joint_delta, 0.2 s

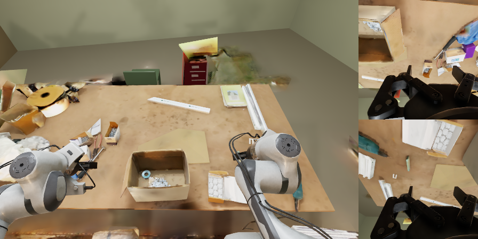R joints -4 -62 -6 -161 -4 126 -10, 347 -363 389, 45 -1 -89, -3 100 -3, 88. L joints 2 -63 8 -161 3 126 6, 348 368 396, 48 0 -88, 1 100 1, 88. Camera -90 -39 1121, 69 -3 -72, -7 -100 -2

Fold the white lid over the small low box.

R491514494505505491520499 L486500469498485496476499
